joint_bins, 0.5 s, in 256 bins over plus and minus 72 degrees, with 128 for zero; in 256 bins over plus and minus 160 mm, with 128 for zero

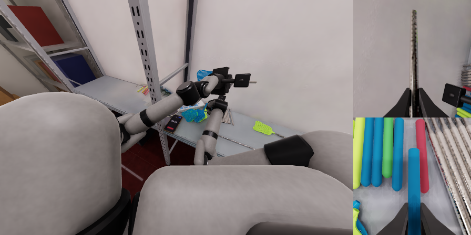R joints 10 -35 6 -117 -31 68 10, 581 -216 38, 57 -32 -76, -49 -87 -1, 11. L joints -33 23 -49 -132 -31 28 -36, 488 -179 319, 49 -83 -27, -48 1 -88, 9. Torso joints 508. Base. Camera 64 62 530, 70 1 -72, 0 -100 -1

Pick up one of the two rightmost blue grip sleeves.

119 183 122 102 135 162 84 0 128 128 128 128 128 128 128 0 128 128 128 128
